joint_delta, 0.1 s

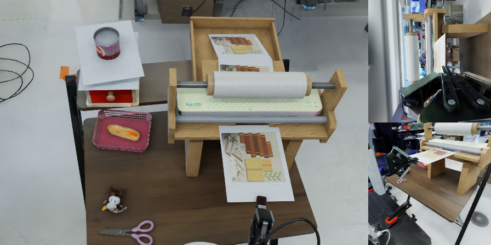R joints 66 25 -51 -167 -153 100 108, 472 -44 237, 98 -21 -8, -8 1 -100, 2. Camera 136 190 1093, 54 -7 -84, -4 -100 6

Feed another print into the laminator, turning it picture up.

R490533501533499516514499
